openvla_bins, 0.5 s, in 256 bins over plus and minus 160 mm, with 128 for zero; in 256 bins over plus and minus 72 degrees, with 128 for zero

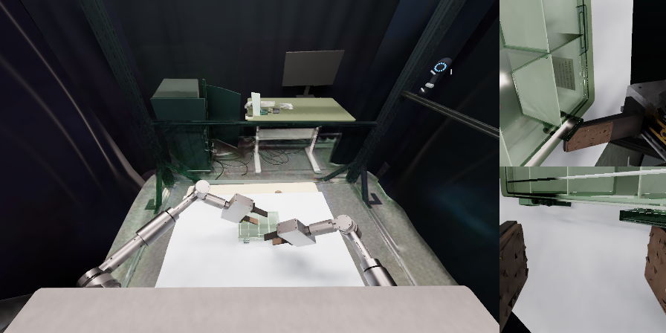R 90 308 717, -76 41 51, 65 56 52, 50. L 48 233 770, 87 40 28, 48 -63 -62, 71. Base. Camera 773, 0 -75 -66

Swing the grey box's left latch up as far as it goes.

116 146 123 114 155 88 164 127 127 129 128 128 128 231 128 128 128
